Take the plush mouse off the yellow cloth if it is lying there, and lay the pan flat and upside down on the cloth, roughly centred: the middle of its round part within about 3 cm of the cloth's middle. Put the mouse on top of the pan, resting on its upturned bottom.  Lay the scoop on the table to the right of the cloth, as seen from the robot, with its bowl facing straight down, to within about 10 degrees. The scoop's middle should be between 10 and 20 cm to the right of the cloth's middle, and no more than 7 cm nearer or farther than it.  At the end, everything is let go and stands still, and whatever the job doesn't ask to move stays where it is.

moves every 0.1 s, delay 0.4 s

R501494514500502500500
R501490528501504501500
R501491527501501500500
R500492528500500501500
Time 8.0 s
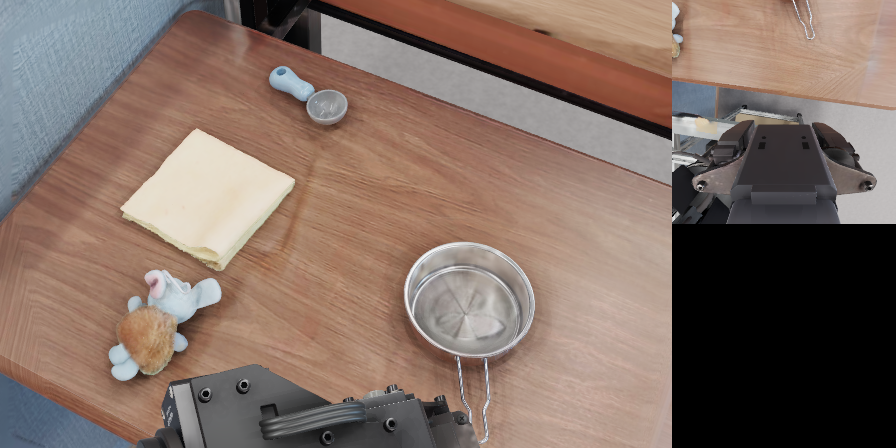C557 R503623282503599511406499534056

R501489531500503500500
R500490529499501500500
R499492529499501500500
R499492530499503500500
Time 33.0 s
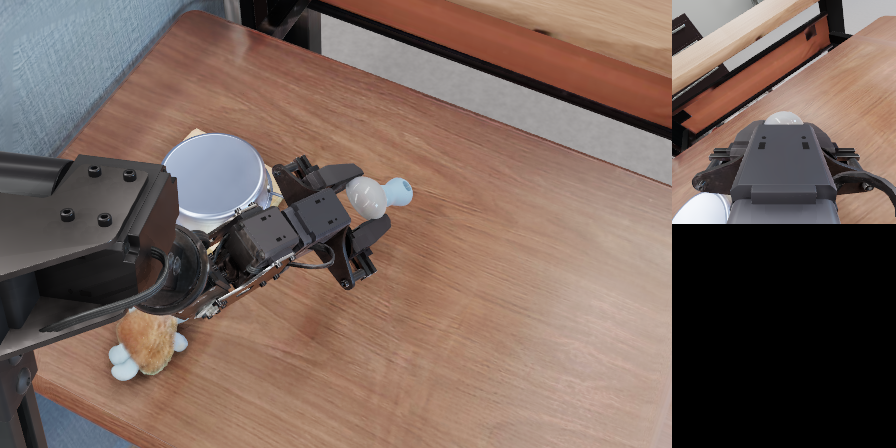C557 R505644351566540563447465577035

R498513492496497483500
R498515494496497486500
R498511497497498493500
R499510499498499498500
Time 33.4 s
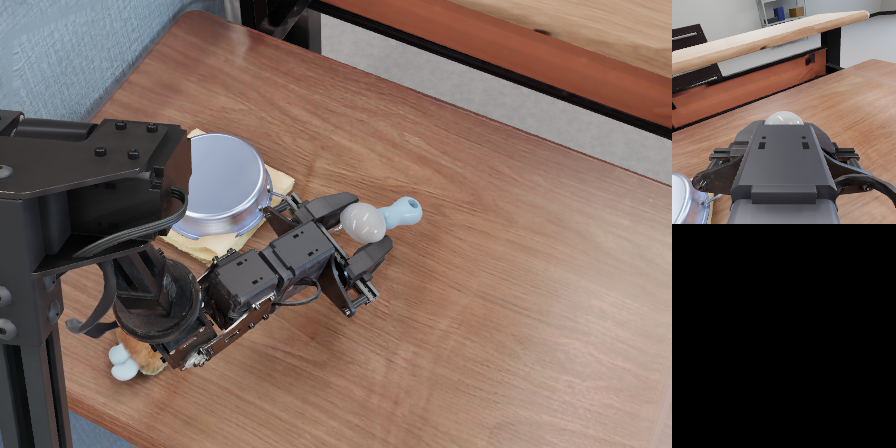C557 R505646347573526564439482577035

R498508500
R498509500499499499500
R498508501
R498507501499500500500
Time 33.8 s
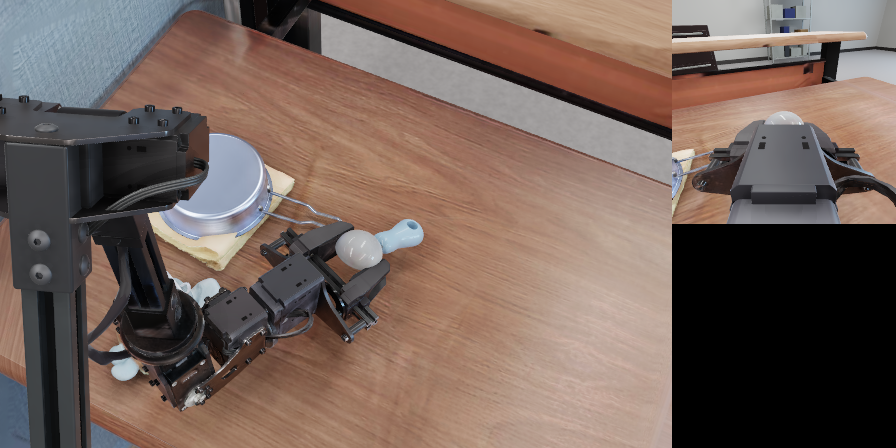C557 R505651344575516565435497576035

R498508501
R498507501499499501500
R498505501499499501517
R499503500500500500517
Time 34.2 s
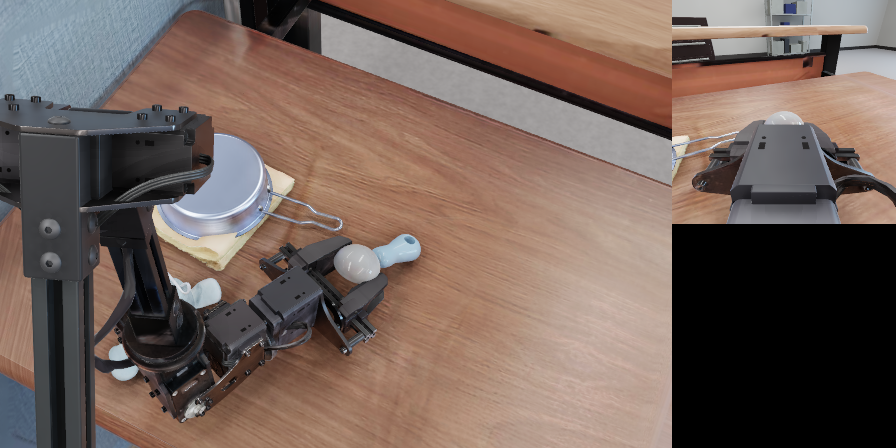C557 R505655343574518564435500576035

R499503500500500500511
hold
hold
hold
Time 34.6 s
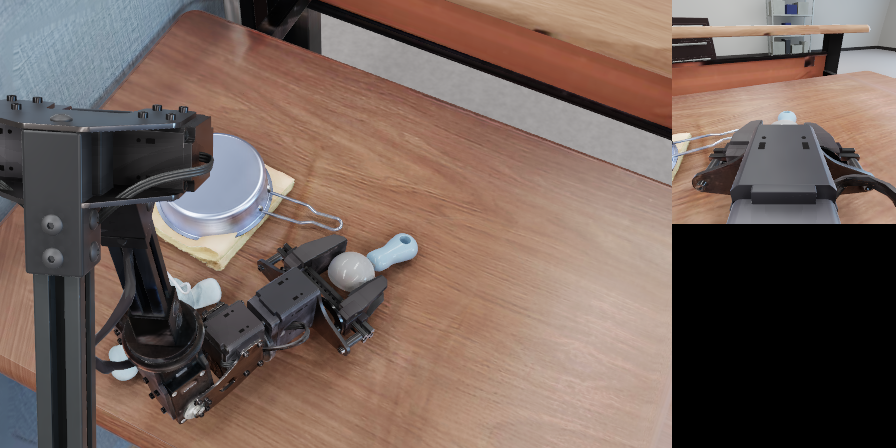C557 R505656343574517565434500575040

hold
hold
hold
hold
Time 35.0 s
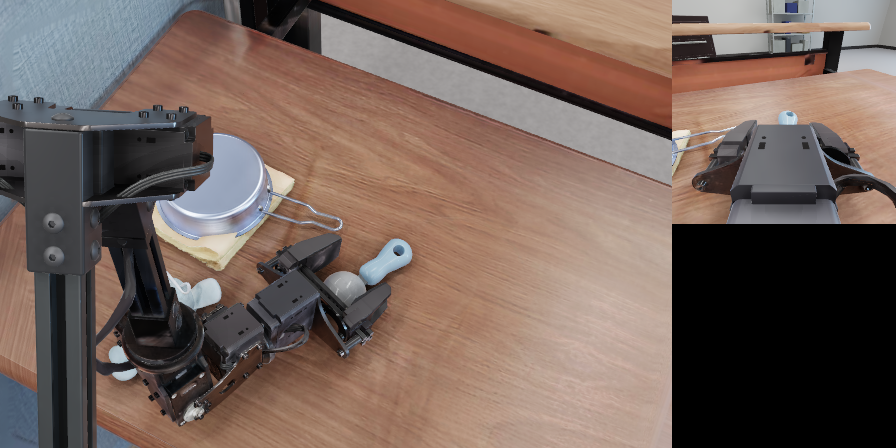C557 R504656343574518565434500575051

R497487498499499502500
R494474495498498503500
R493475494496496507500
R493483495493493512500
R493489495492492514500
R495488494493493514500
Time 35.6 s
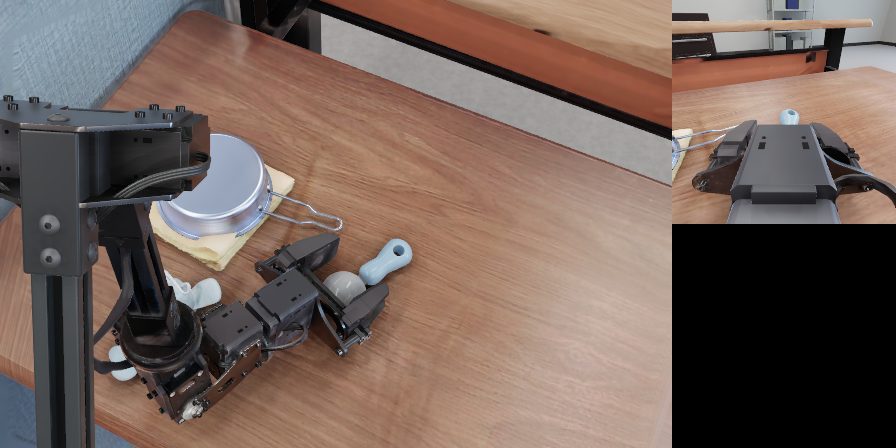C557 R504657343573520565434499575051

R494490494492493514500
R494492494492493513500
R492492495492493513500
R492493495492494513500
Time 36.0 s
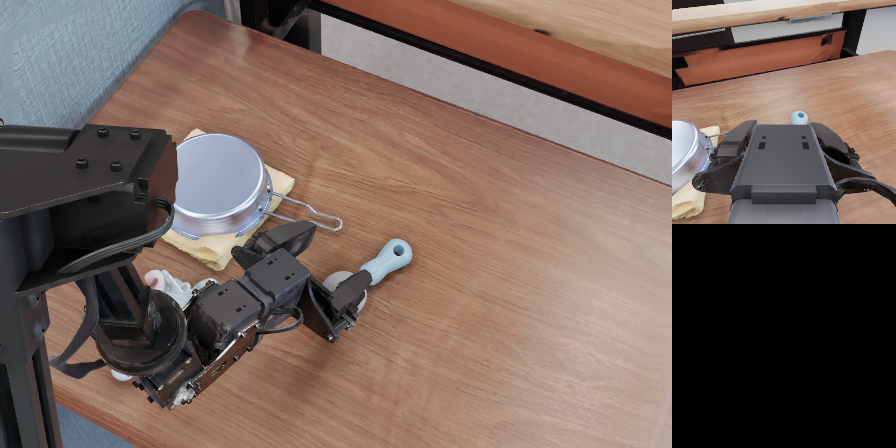C557 R498650342560540569427493568051

R491493495492494513500
R490492496491494513500
R488492496490495512500
R487491498490496511500
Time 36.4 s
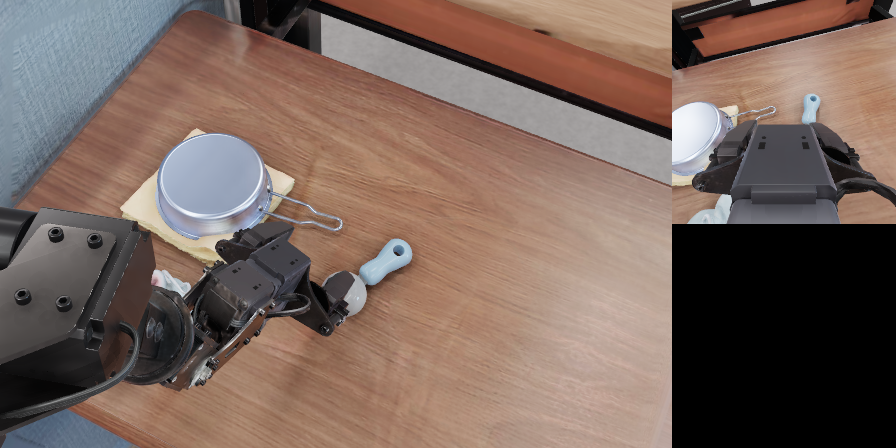C557 R493649340542560568422486560051

R485491499489496511500
R483491498488497510500
R482491498486498507500
R480491499485497505500
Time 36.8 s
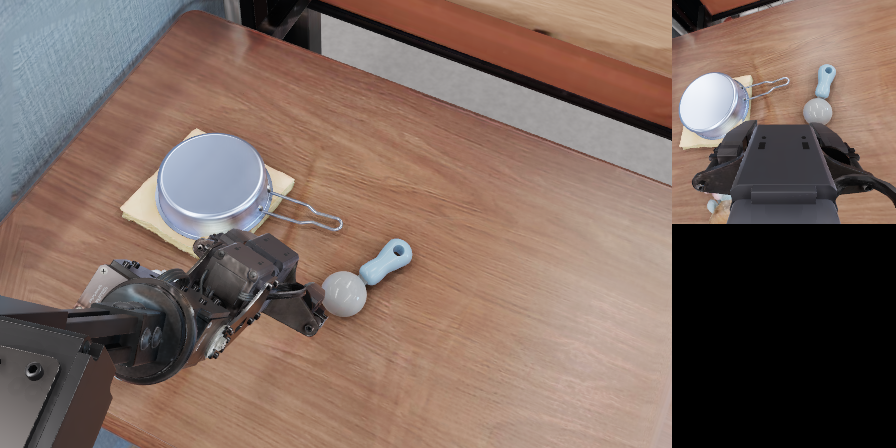C557 R486648336522578559420480556051

R477493499484497505500
R477494498484498504500
R486496499491498502500
R489498499492498501500
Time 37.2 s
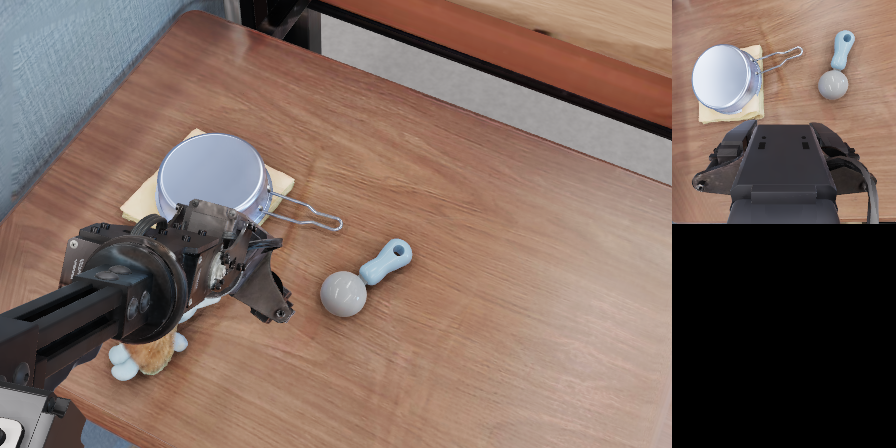C557 R480647334508590544422479559051

R488501497488500501500
R488502498490500501500
R492502499493499500500
R494502498493499500500
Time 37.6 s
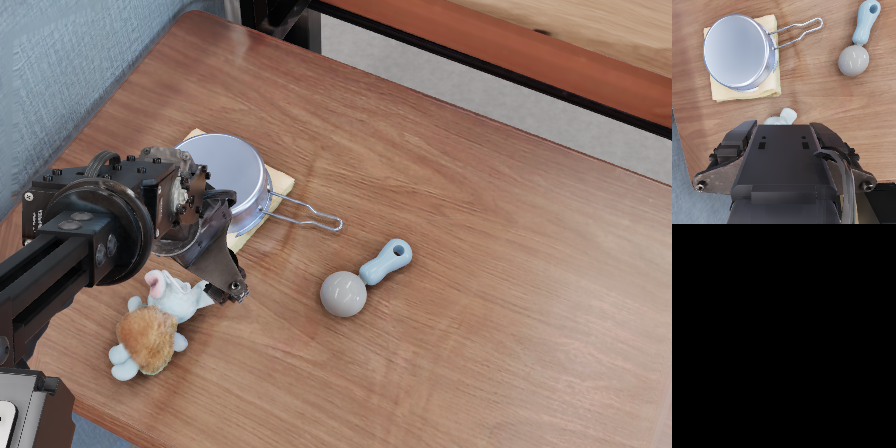C557 R471644333501597525422485561051

R494502498492500500500
R494503498492500500500
R493503498492500499500
R494503497492500499500
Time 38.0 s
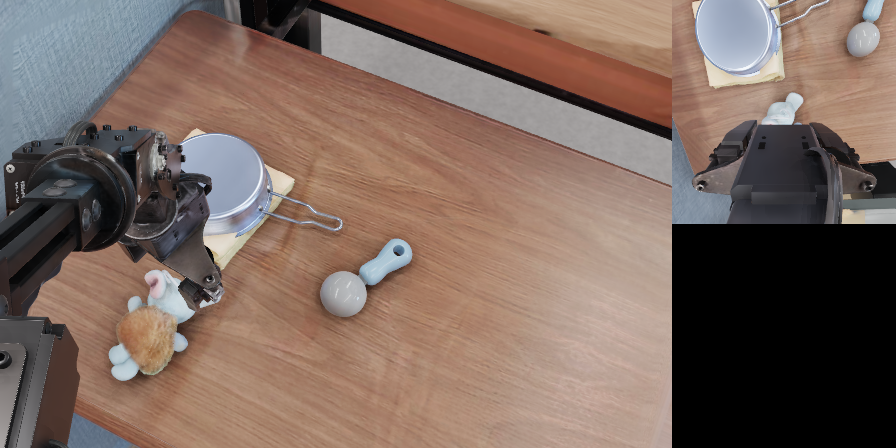C557 R468644333499599514423491563051

R497502498495499500500
hold
hold
hold
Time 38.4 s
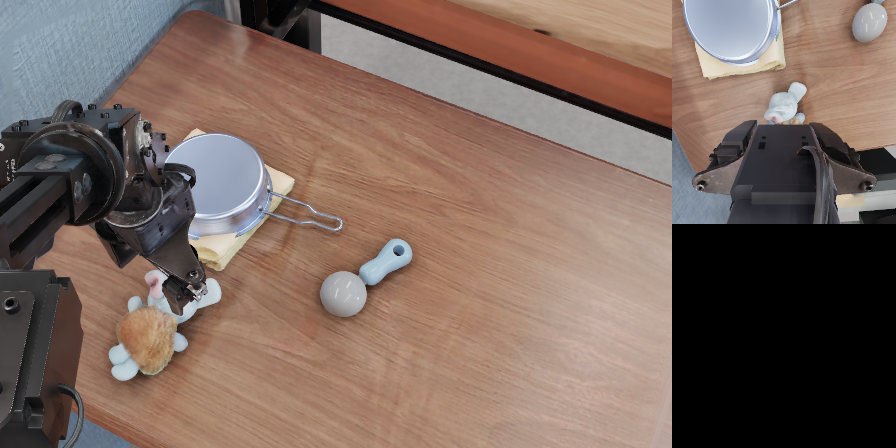C557 R464645332499600502423498564051

hold
hold
hold
R500513498
R500526496
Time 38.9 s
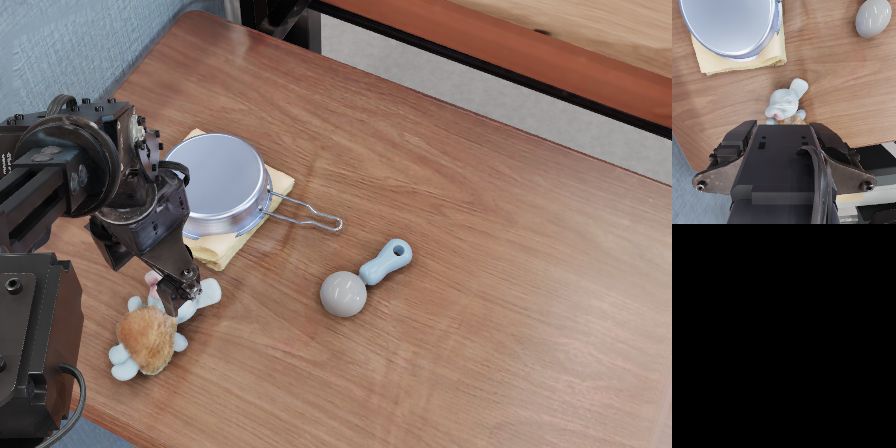C557 R464646331499600499423500564051

R499531496
R500530494
R500522497
R500515496
R500509498
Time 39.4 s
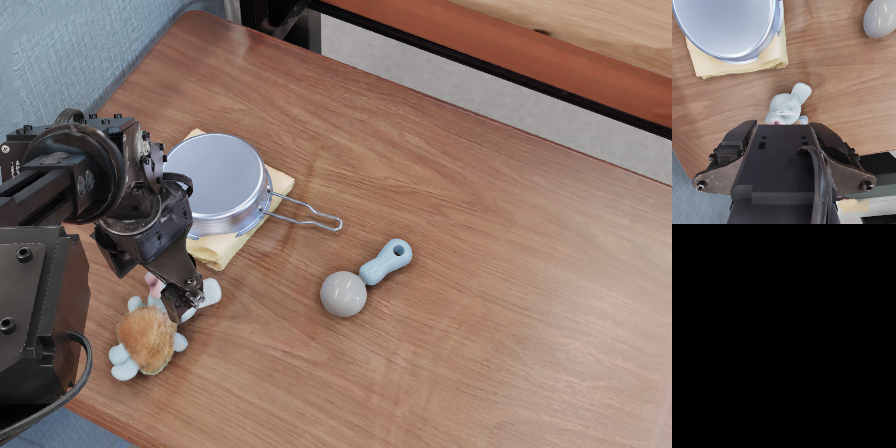C557 R464649332499600500423499564051

R500507498
R500504498500499499494
R500503498500500499494
R499502498500500500487
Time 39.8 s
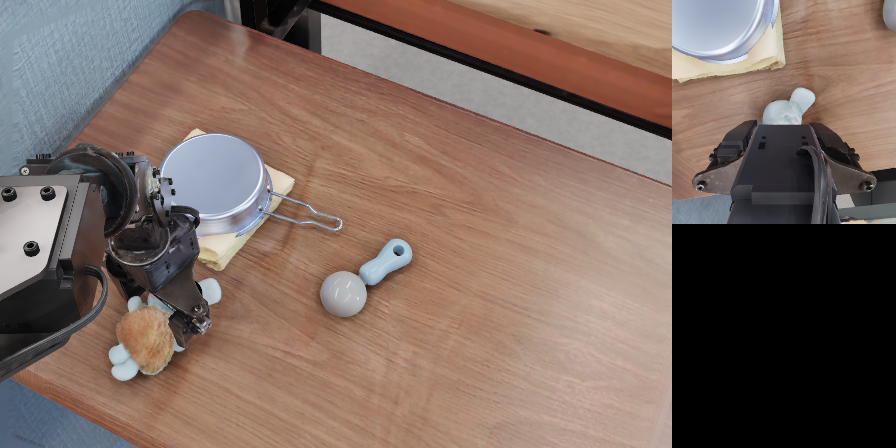C557 R464658331499600499423500564051

R500502499500499500487
R500501499500499500487
R499501499500500500487
R500501499500500500487
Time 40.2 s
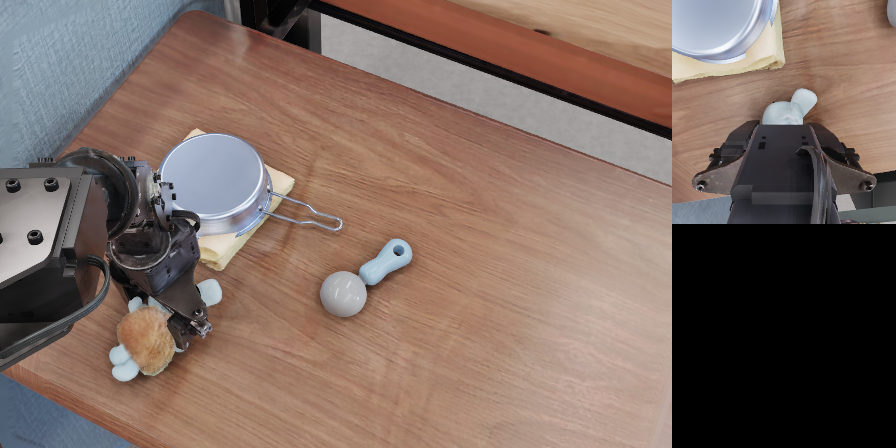C557 R464659331499600498423500564045

R500501499500499500494
R500500500500500500494
R500483501500500500494
R500466502500500500504
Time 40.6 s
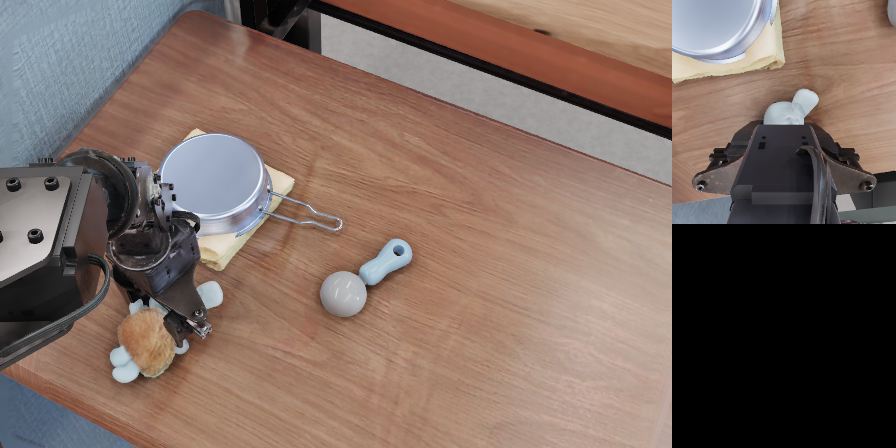C557 R464660331499600498423501564039

R500472504
R500486506503500500500
R500495502
R500496502
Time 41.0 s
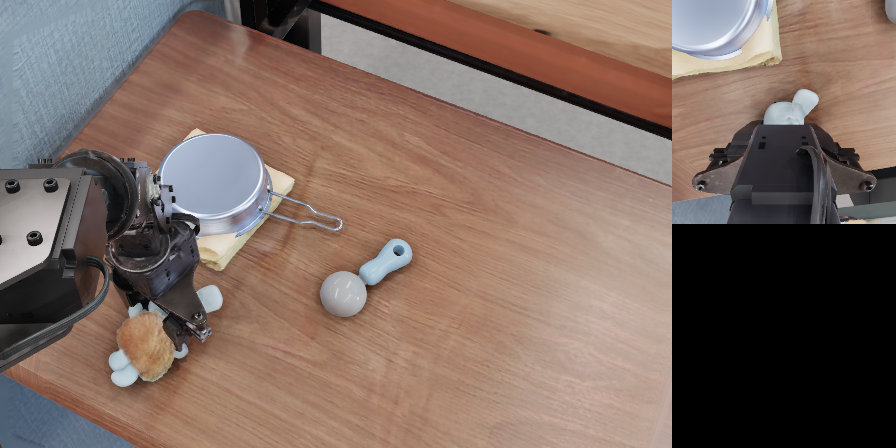C557 R464658329499600495423502564039

R500496502
R500496502
R500497502
R500498501
hold
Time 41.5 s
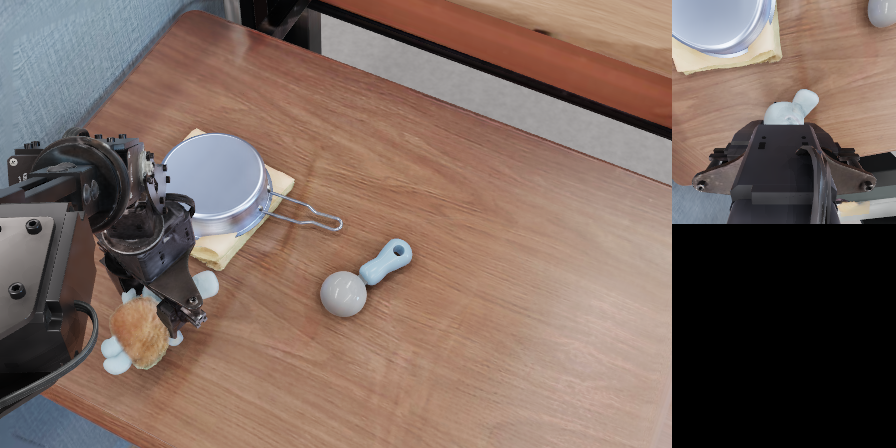C557 R464653330499600496423502564039

hold
hold
hold
R503494514501499500500
